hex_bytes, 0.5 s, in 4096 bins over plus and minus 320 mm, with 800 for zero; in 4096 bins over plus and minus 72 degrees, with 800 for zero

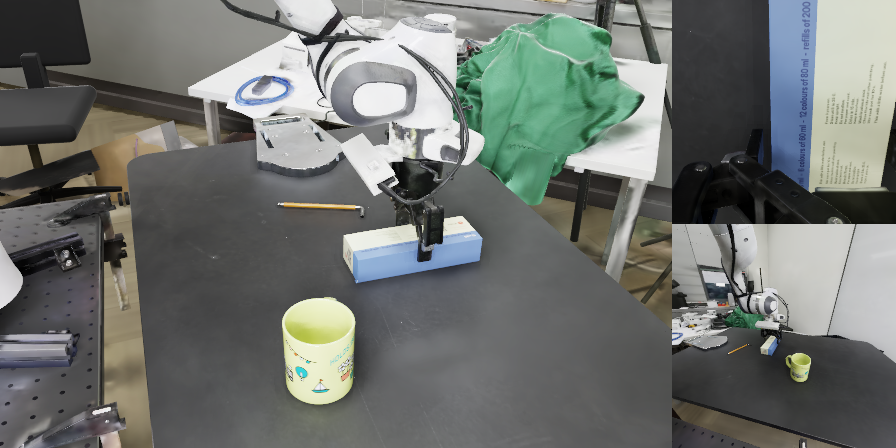R 121 558 840, 0 100 0, -29 0 96, 85. Camera 585, 0 53 85, 100 0 0

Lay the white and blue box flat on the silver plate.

81382075D80380E7E0A28
